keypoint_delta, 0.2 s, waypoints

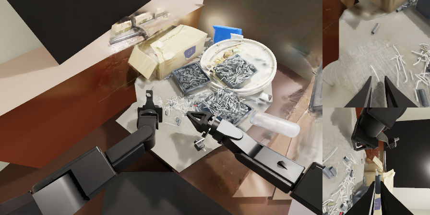R 110 497 257, -81 7 59, -3 -100 8, 8. L -46 583 336, 1 64 76, 100 -1 -1, 20. Base. Camera 602, 0 86 50, 100 0 0

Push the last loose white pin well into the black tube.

R498498499500495500500507499 L500505501504501500495501500 B500500500
